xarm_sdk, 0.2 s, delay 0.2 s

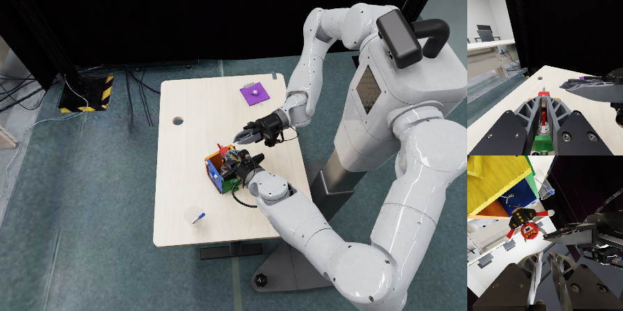R 371 -70 245, 90 44 1, -37 75 54, 14. L 403 -30 225, 42 -82 -40, -89 -45 0, 6. Camera 428 470 1071, -4 -50 -86, -100 9 0
right.set_servo_cartesian([371.2, -70.1, 244.7, 89.2, 57.4, 115.4])
right.set_gripper_position(148)
left.set_servo_cartesian([402.7, -30.2, 224.6, -179.5, -66.5, -63.4])
left.set_gripper_position(70)

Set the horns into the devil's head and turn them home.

right.set_servo_cartesian([371.2, -70.0, 244.6, 89.0, 57.3, 115.3])
right.set_gripper_position(133)
left.set_servo_cartesian([401.6, -26.4, 216.6, -178.3, -79.6, -64.3])
left.set_gripper_position(0)
